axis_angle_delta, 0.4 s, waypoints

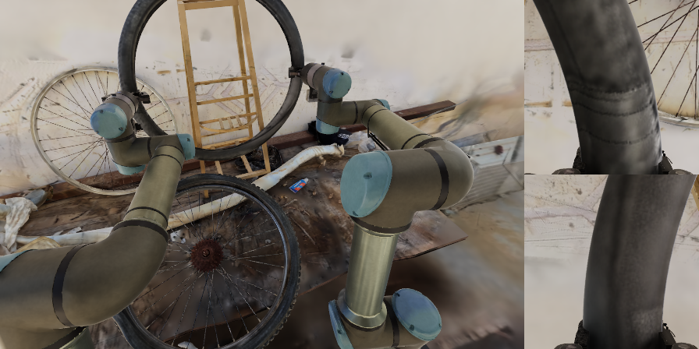R 785 -409 562, 97 -15 -17, 17 98 7, 44. L 880 197 561, 97 -15 -17, 17 98 8, 44. Camera -66 118 908, 69 -28 -67, -42 -91 -4

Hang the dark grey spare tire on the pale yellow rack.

right position: 0.4 -0.1 -0.9; rotation: 0.17 0.81 0.56 0.8; gripper: 0.5
left position: 0.4 0.0 -1.0; rotation: 0.17 0.96 0.21 0.3; gripper: 0.6
